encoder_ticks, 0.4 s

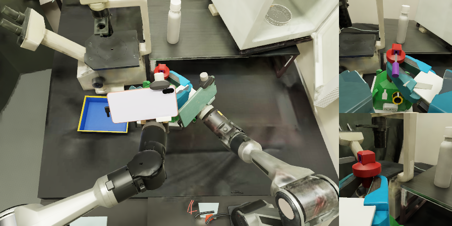R joints 16 85 -35 -29 -53 157, 435 -50 241, 82 57 3, 57 -82 3, 19. L joints -67 90 -82 69 61 51, 369 -37 290, 92 -17 -34, -15 -98 9, 10. Camera -2 10 846, 45 -10 -89, -12 -99 5
2226,3017,1652,1717,1449,3829,19,1288,3078,1112,2832,2745,2632,10

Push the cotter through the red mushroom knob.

2226,3017,1652,1717,1449,3830,12,1293,3080,1108,2832,2745,2632,3
